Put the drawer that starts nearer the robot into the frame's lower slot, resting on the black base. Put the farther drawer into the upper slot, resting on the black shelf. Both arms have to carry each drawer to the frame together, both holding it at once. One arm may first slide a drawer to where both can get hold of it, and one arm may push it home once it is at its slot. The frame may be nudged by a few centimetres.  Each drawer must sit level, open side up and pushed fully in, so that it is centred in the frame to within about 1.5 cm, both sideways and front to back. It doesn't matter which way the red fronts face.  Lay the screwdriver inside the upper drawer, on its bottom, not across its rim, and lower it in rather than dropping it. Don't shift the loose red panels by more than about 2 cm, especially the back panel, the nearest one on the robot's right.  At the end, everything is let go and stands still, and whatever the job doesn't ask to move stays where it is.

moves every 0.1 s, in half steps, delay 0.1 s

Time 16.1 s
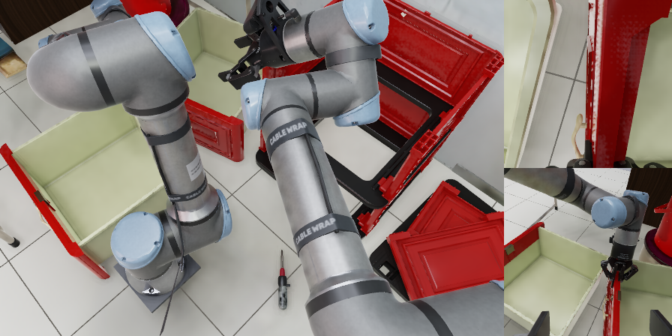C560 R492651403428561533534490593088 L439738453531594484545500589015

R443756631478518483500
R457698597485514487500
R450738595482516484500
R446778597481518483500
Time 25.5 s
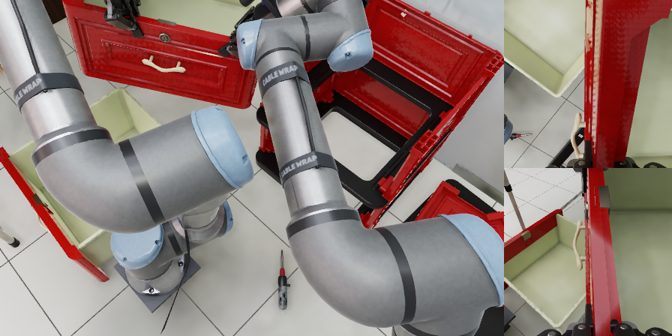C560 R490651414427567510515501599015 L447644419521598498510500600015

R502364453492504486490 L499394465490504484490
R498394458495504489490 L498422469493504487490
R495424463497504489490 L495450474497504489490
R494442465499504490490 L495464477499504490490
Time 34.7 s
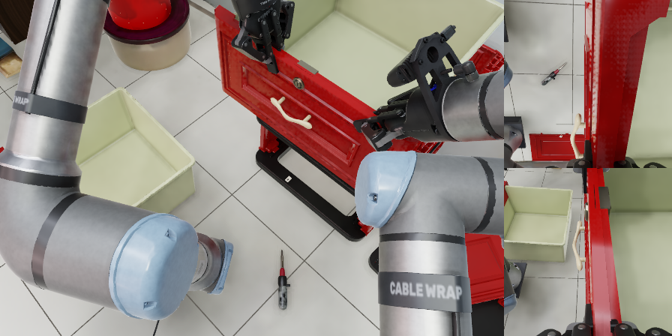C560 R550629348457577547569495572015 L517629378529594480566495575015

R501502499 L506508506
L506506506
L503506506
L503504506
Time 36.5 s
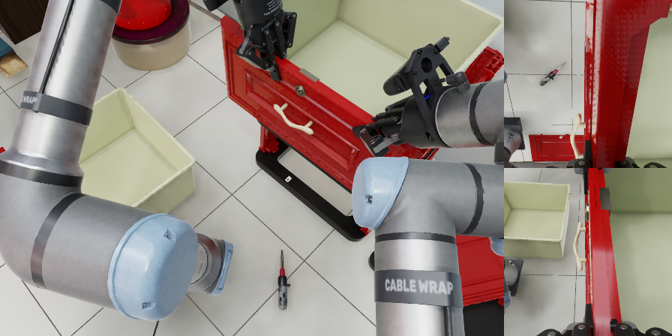C560 R551636349458578547570496571015 L519636380530593478567496574015

R508536509 L510540516
R510536510 L511540514
R511538512 L512542516
R511540512 L512544516
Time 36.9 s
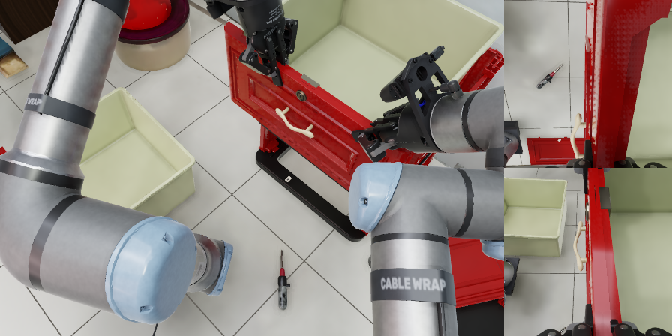C560 R552641351458578547571496570015 L521641381530593478567496574015

R511542512 L512546516
R511542512 L512546516
R511544512 L512546516
R513542510 L512544516
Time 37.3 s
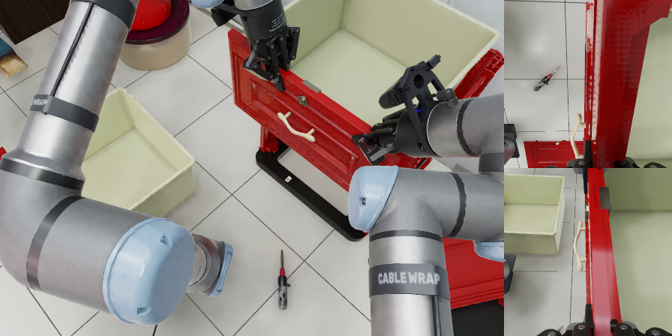C560 R554646352458578547571496570015 L522647383530593478567496574015

R514542512 L514544517
R515540513 L515544519
R517542514 L515544519
R517542514 L517546520
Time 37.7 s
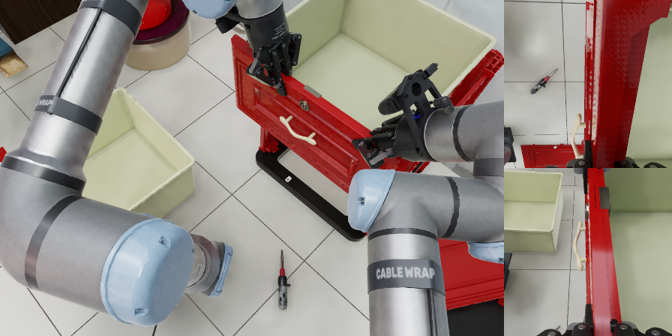C560 R555651354458578547571496570015 L523652384530593479567496574015

R517542514 L517546520
R517542514 L517546520
R517542514 L517546520
R515540516 L517544520
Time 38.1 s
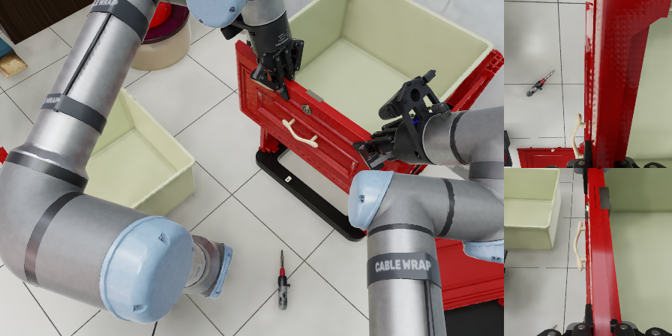C560 R557657356458578547571496570015 L525657386530593479567496574015

R517540517 L518544522
R517540517 L518544522
R517538514 L517542520
R517536514 L515540519
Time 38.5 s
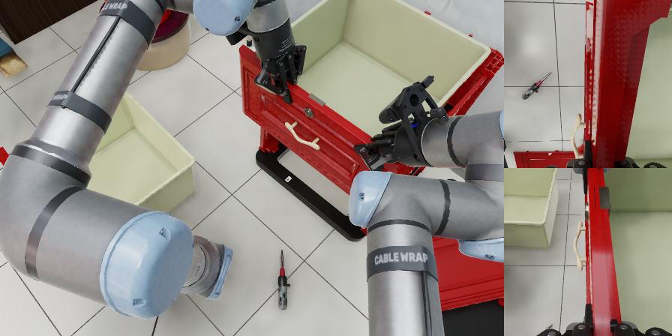C560 R559662358458578547571496570015 L527662388530593479567496574015

R515532513 L515536519
R514530512 L514532517
R513526510 L512530516
R510524510 L511526514
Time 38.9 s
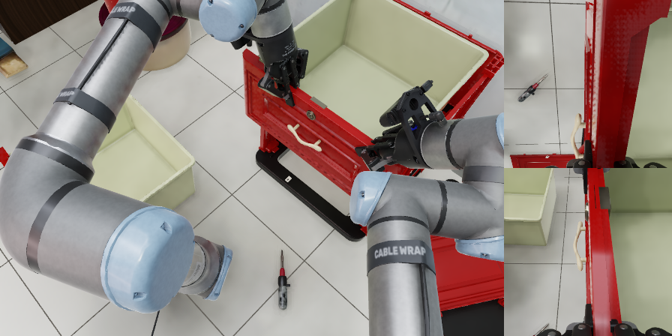C560 R561666359458578547571496570015 L529667390530593479567496574015

R508518509 L510522513
R507516507 L508520511
R507516504 L507520510
R506516503 L507520507
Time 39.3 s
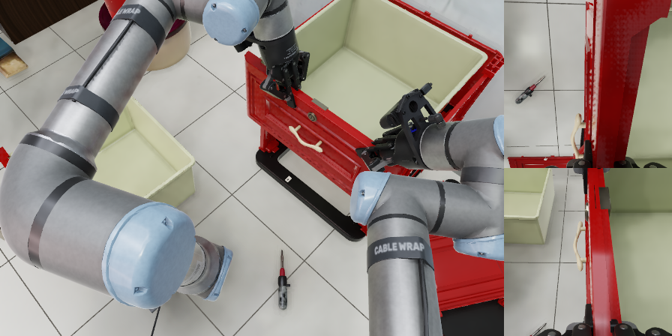C560 R562669361458578547571496570015 L530669391530593479567496574015

R504514501 L506518506
R504514501 L504518507
R503512503 L504516507
R503510503 L503514506
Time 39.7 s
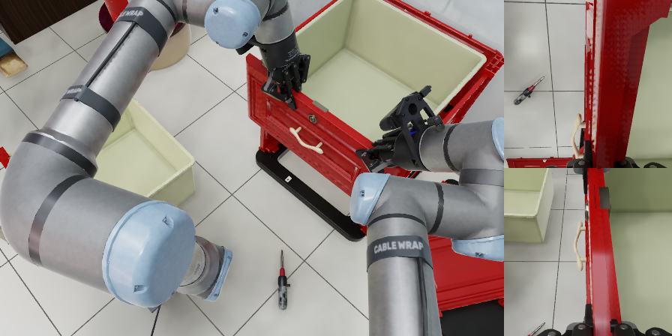C560 R562671361458578547571496570015 L531671392530593479567496574015

R503510503 L503514506
R501508501 L503512506
R501506501 L503510506
R501504501 L503508506
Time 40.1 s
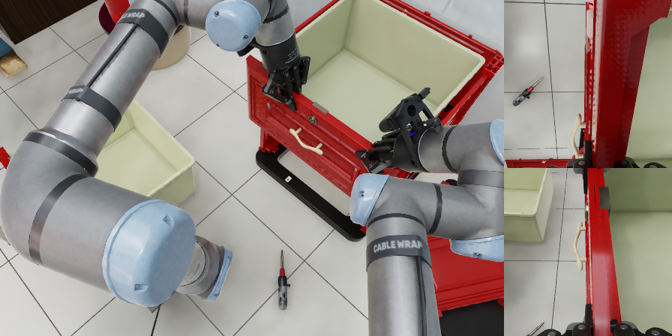C560 R563672361458578547571496570015 L531673392530593479567496574015

R501504501 L503508506
R503504500 L503508506
R503506500 L503510506
R503506500 L504510504
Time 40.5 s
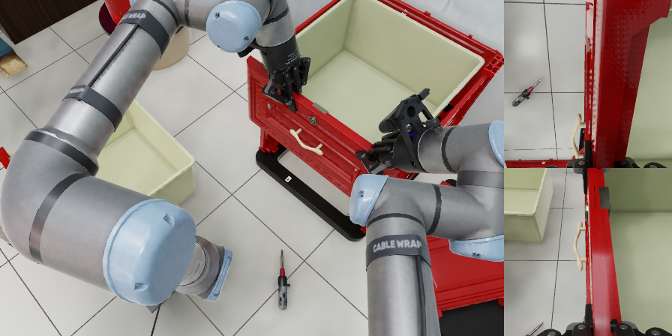C560 R563673361458578547571496570015 L531674392530593479567496574015

R503506500 L503510506
R501506501 L503510506
R501504501 L501508504
R500504500 L501508504
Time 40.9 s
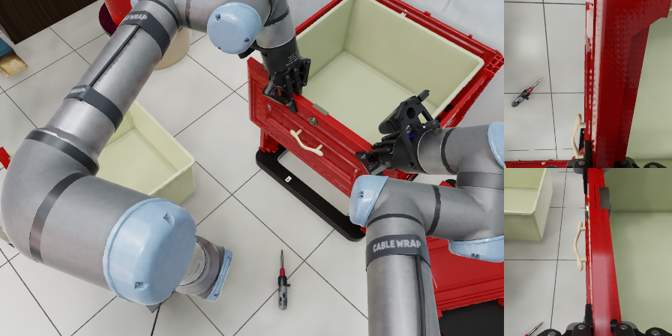C560 R563674362458578547571496570015 L531675392530593479567496574015

R500504500 L501508504
R500504500 L501508504
R500502500500500500527 L501506504
R500500500500500500527 L501504504
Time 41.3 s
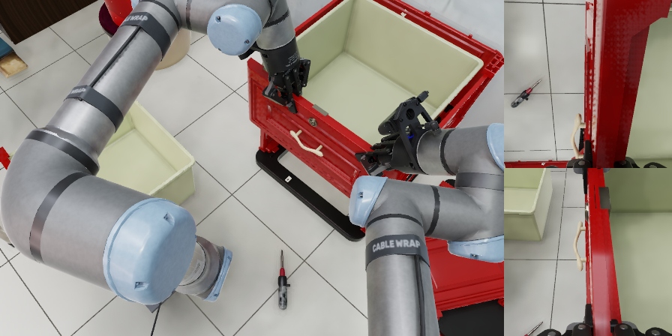C560 R563675362458578547571496570015 L531676392530593479567496574015

R500500500500500500527 L501504504
R500498500500500500527 L501502504
R500498500500500500522
R500498500500500500505
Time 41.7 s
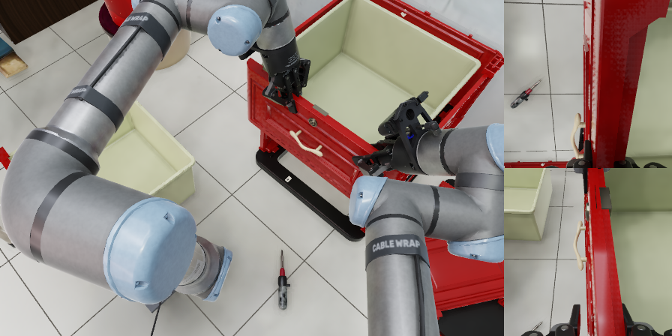C560 R563675362458578547571496570039 L531676393530593479567495574015

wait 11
R504492493
R510482487
R514474483
R517466481
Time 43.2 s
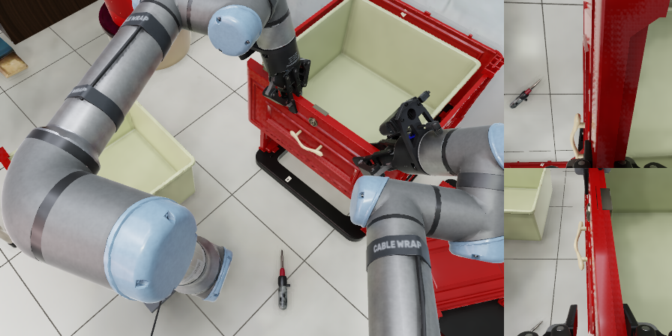C560 R564674361459578547571496570042 L531676393530593479567495574015

R519464479
R520462478
R519462476
R519460476
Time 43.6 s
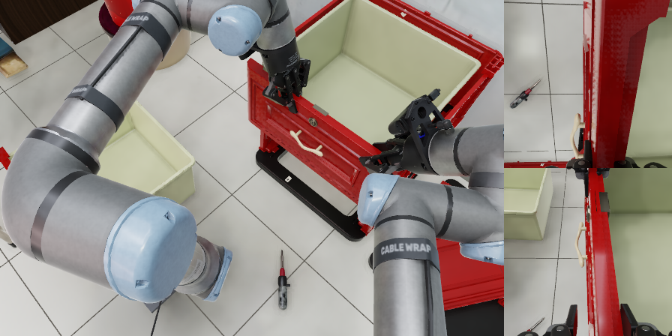C560 R566670359459578547571496570042 L531676393530593479567495574015

R520460475
R520460475
R519462473
R519462473
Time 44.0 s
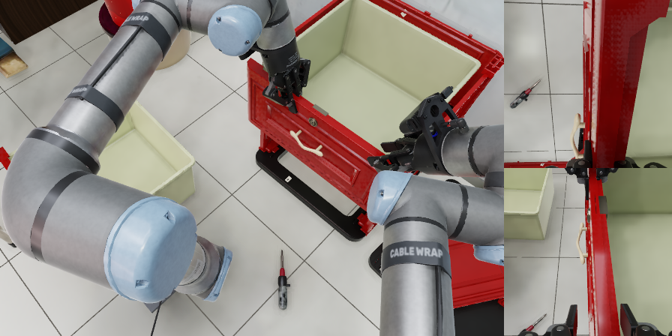C560 R568665356459578547571496570042 L531676393530593479567495574015

R519462473
R517462475
R517462475
R517462475
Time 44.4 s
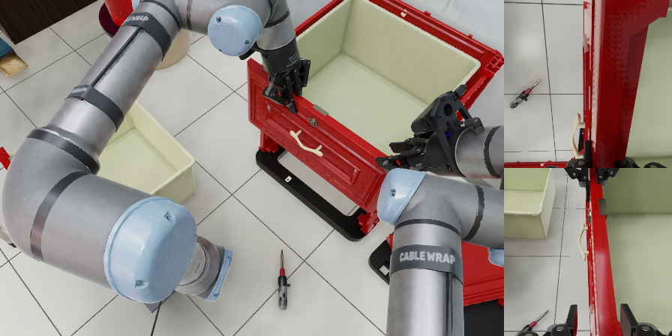C560 R571661353459578547571496570042 L531676393530593479567495574015

R516462473
R516462473
R517462472
R519462473
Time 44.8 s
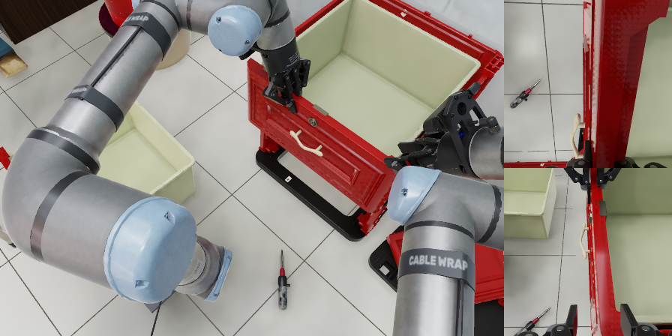C560 R573656349459578547571496570042 L531676393530593479567495574015

R519462473
R519462473
R517462475
R517464475
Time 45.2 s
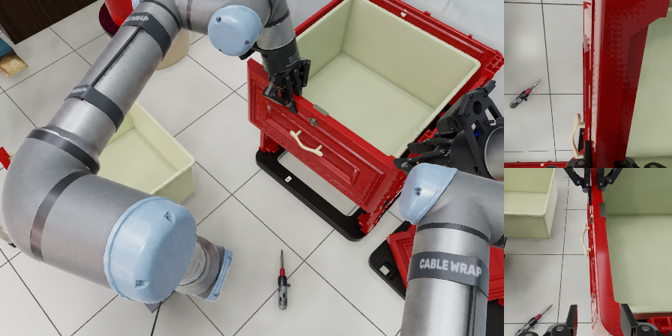C560 R575652346459578547571496570042 L531676393530593479567495574015

R516464473
R516464473
R516462473
R517462475
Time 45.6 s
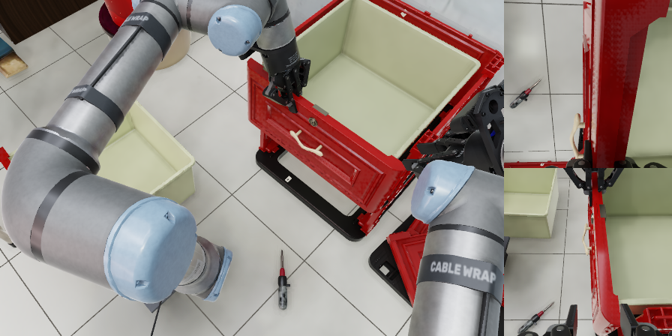C560 R577647343459578547571496570042 L531676393530593479567495574015

R519462473
R519462473
R519462473
R517462475
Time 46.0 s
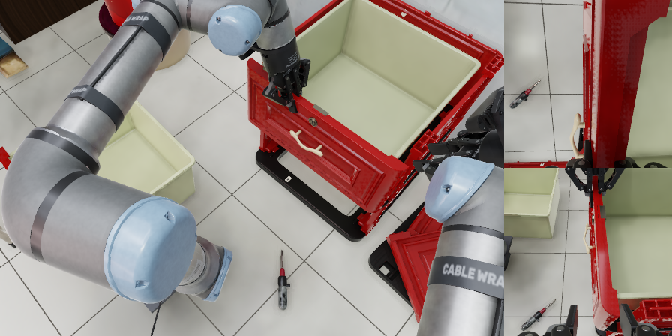C560 R579643340459578547571496570042 L531676393530593479567495574015

R512472480
R507480487 L506500506
R504490493 L511500512
R501494496 L517500517
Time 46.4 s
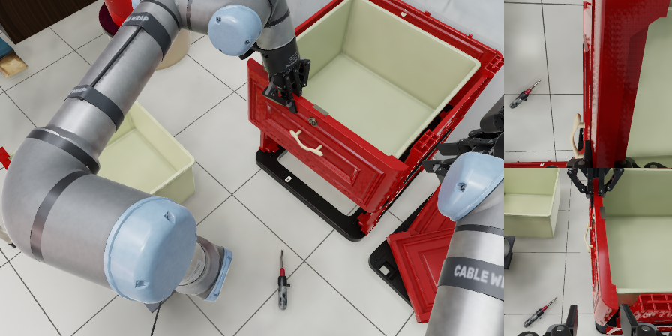C560 R581639338459578547571496570042 L532676393530593479567495574015

L519502520
L521502519
L521502519
L519502517
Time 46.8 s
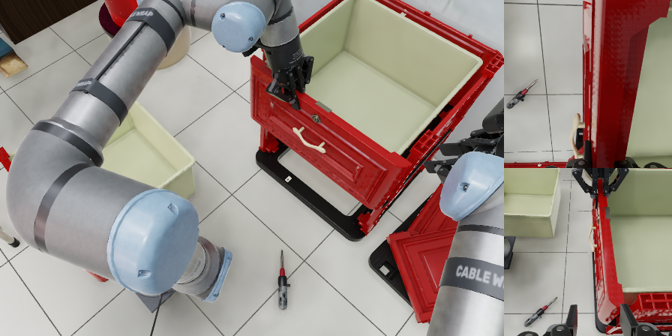C560 R581638337458578547571496570042 L534676395530593479567495574015

L518502516
L514502514
L511502512
L511502512
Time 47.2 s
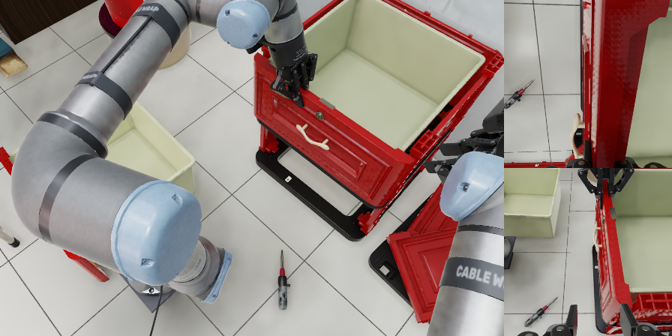C560 R581638337458578547571496570042 L536676397530593479567495574015

L511502509
L511502509
L510502507
L510502507
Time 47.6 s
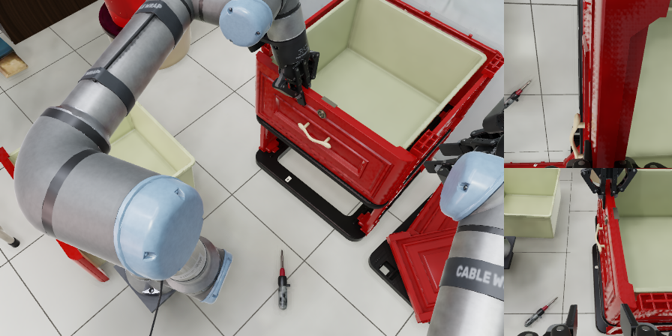C560 R581638337458578547571496570042 L537676399530593479567495574015

L507502507
L507502507
L507502507
L507502507
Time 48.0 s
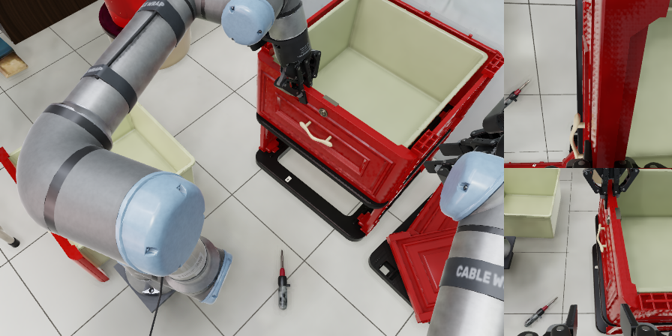C560 R581638337458578547571496570042 L538676399530593479567495574015

L507502504
L507502504
L507502504
L508502506
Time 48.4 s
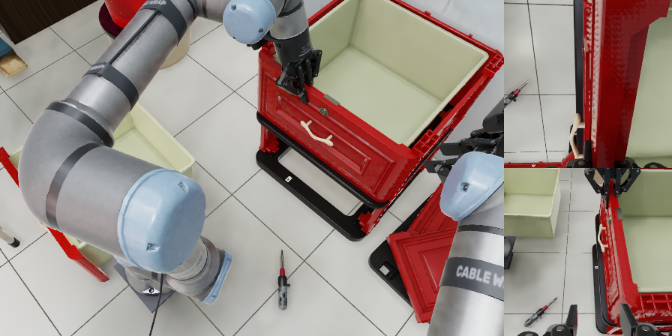C560 R581638337458578547571496570042 L538676400530593479567495574015

L508502506
L508502506
L507502507
L506500506499502499527
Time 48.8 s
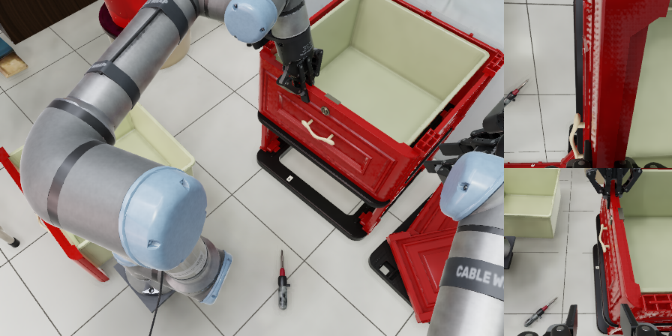C560 R581638337458578547571496570042 L539676401530593479567495574015

L504500504499502499527
L504500501499502499527
L503502500497500500527
L499504499499500501517
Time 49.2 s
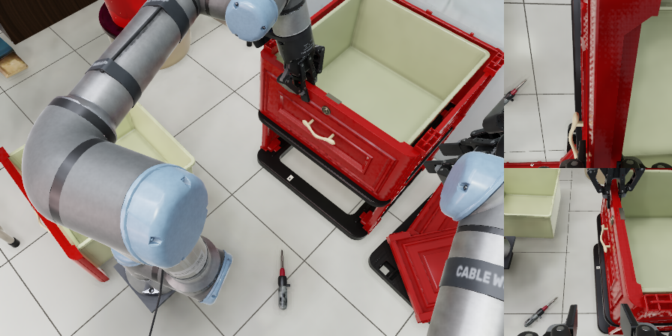C560 R581638337458578547571496570042 L540675401530593479567495574032

L499504499
L499504499
hold
hold
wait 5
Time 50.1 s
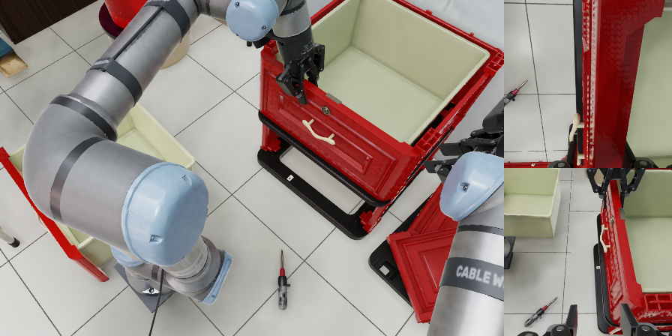C560 R581638337458578547571496570042 L539676401530593478567496574042

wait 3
L500464500
L500428500
L489384488
L479352478
L479378478
L483410483
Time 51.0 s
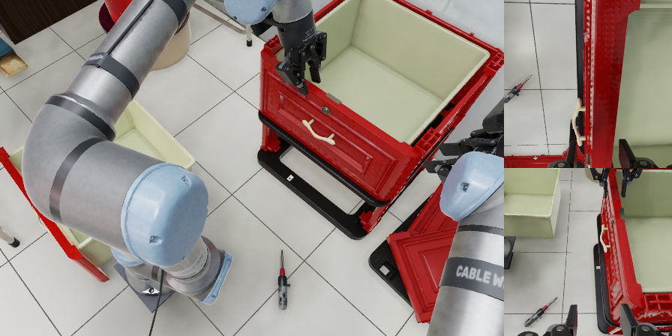C560 R581638337458578547571496570042 L539665400530593478567496574042

L489448488
L494472494
L497486497
L497492500
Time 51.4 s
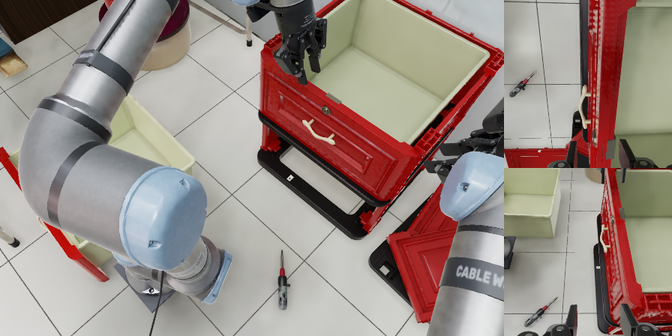C560 R581638337458578547571496570042 L537657399530593478567496574042

L497496500
hold
hold
hold
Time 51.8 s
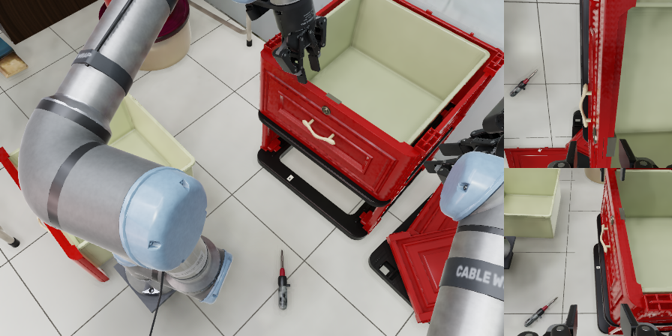C560 R581638337458578547571496570042 L537656398530593479567495574042

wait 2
L516512479501504499500
L552538422506514497500
L590574340510530496500
L617608256516542493500
L597594284513538493500
L587608244516542490500
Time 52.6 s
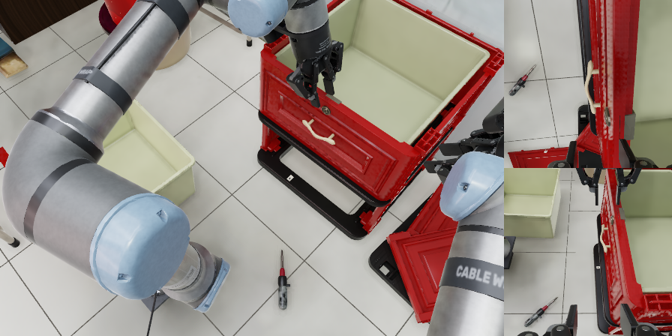C560 R581638337458578547571496570042 L546663383529593479574492566042

L556580310510530493500
L542584296511532492500
L526572325509528492500
L516554370506520494500
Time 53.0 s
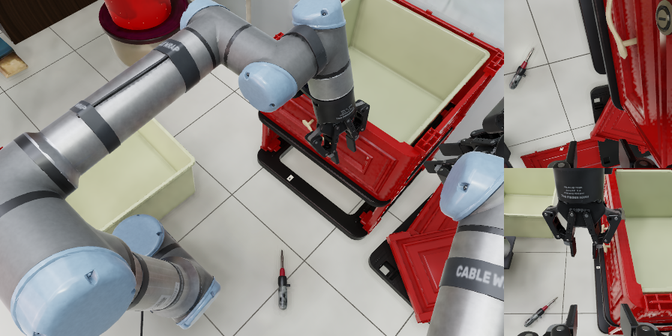C560 R581638337458578547571496570042 L554674357529594480583486554042

L507534415504514496500
L502520453501508499500
L502510476
L500504489
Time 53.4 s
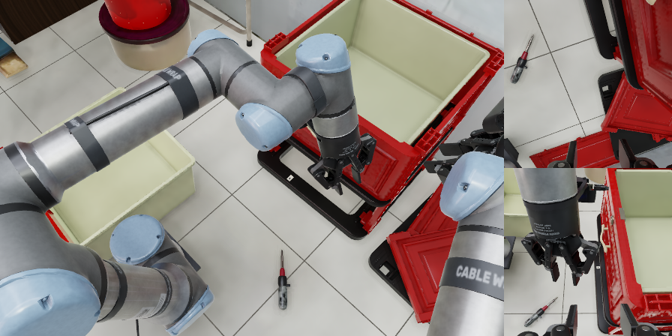C560 R581638337458578547571496570042 L556679345530593480586483548042

L500502494
hold
hold
hold
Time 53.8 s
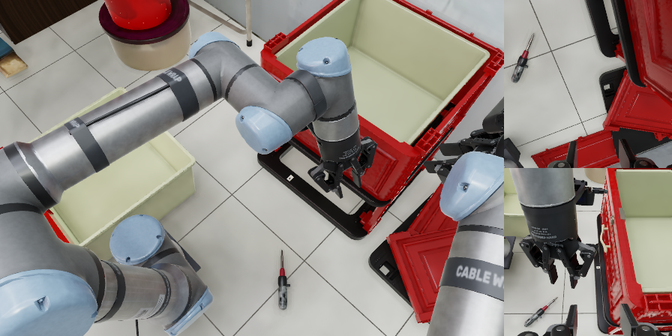C560 R581638337458578547571496570042 L556680344529593480587483547042

L501514499
L504550493503506503500
L507604479507514507500
L506668463513524513500
L495728441518532519500
L476774418522540523500
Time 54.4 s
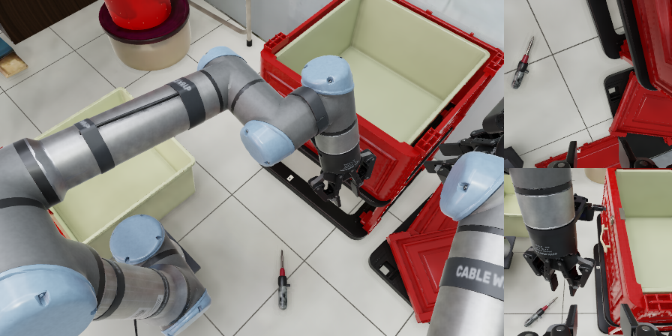C560 R581638337458578547571496570042 L557690341526595481589484542042

L474722430518534519500
L451736414519538520500
L422742405522540520500
L431690422518532516500
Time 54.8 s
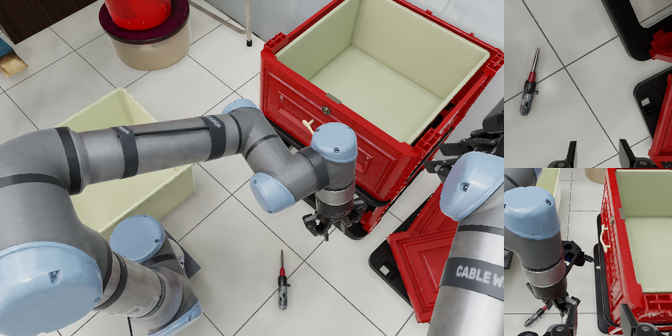C560 R581638337458578547571496570042 L554720332515598486596489527042

L407696415519536517500
L387688415521536516500
L371678416521538516500
L373656426520536514500
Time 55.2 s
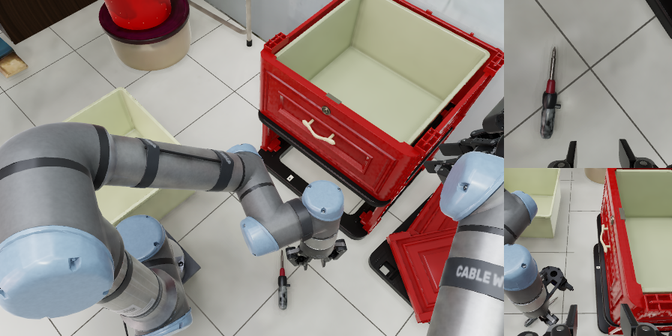C560 R581638337458578547571496570042 L543744322506600492599495512042

L393616444517528512500
L426576463511518509500
L455542479507510504500
L476522490503506503500
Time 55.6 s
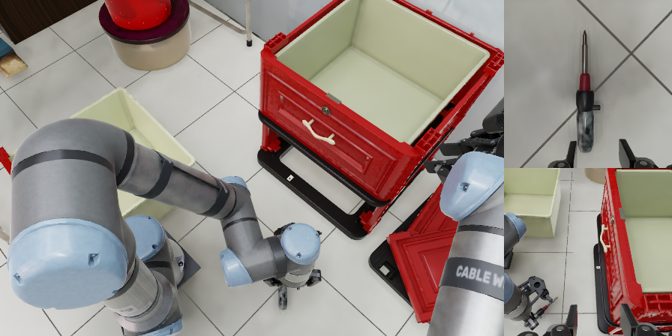C560 R581638337458578547571496570042 L530760314501600499600499499042

L487510496
L496506499
L497504500
hold
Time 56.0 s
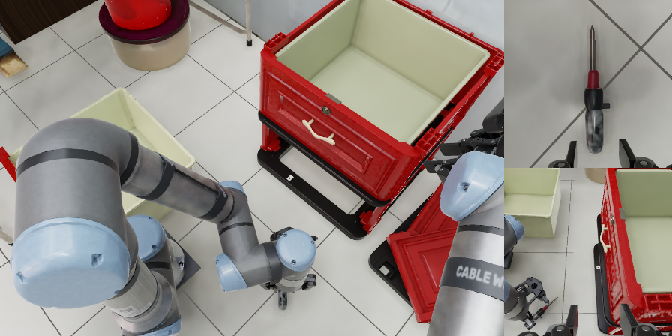C560 R581638337458578547571496570042 L528762313500600500600500497042

hold
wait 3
L501498501500498500508
L501498501500500500508
L500498500500500500508
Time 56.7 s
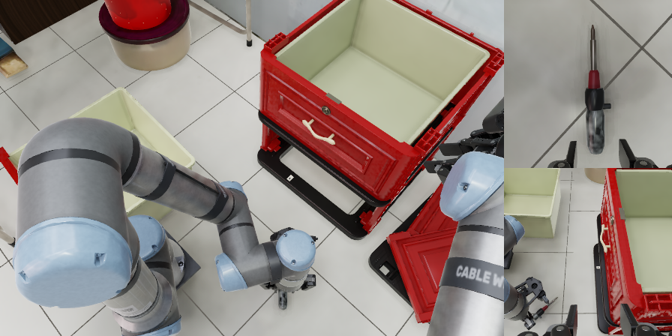C560 R581638337458578547571496570042 L528762313500600500600500497042

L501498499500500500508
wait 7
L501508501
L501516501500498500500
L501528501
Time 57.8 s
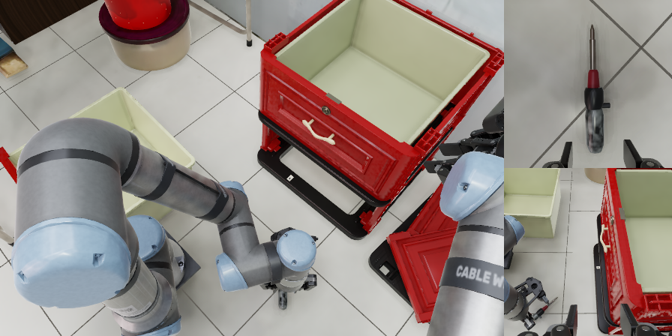C560 R581638337458578547571496570042 L528762313500600500600500497050

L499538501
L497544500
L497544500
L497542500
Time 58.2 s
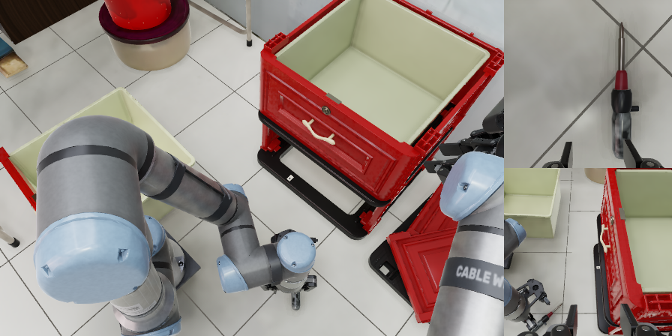C560 R581638337458578547571496570042 L529765313500600500600500498050

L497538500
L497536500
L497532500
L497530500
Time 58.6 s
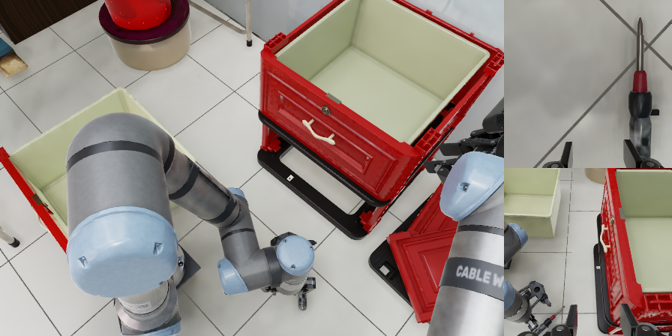C560 R581638337458578547571496570042 L529770313500600500600500498050

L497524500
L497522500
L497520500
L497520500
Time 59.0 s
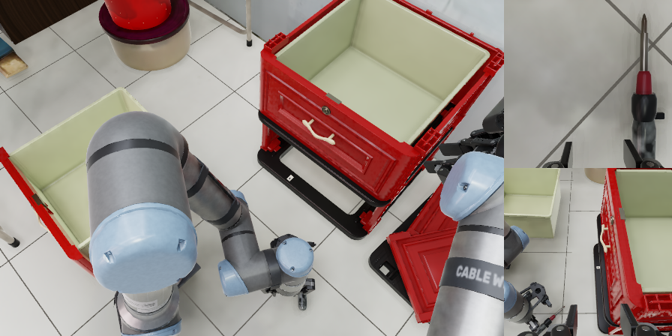C560 R581638337458578547571496570042 L529773313500600500600500498050

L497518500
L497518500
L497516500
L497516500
